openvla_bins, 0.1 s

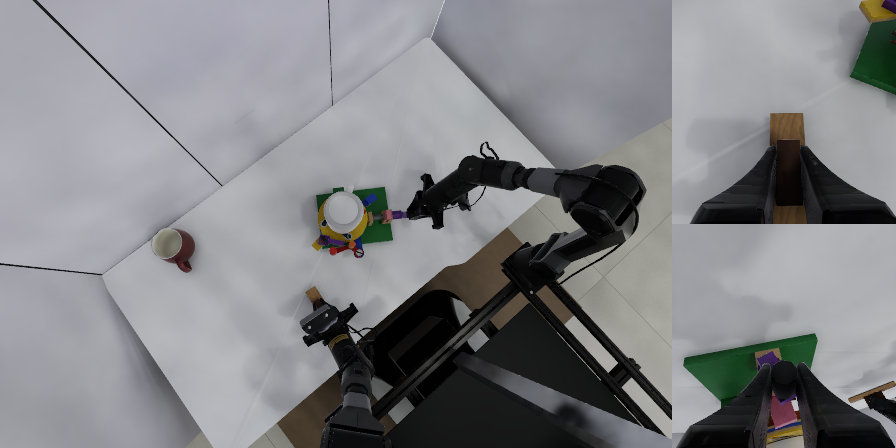R 204 -29 969, -47 40 79, 12 91 -39, 17. L -40 207 939, -38 -46 80, 83 -56 8, 16. Camera 1022, 0 -20 -98

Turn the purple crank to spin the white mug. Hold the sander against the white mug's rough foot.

128 128 128 128 128 128 22 129 120 116 135 133 132 0
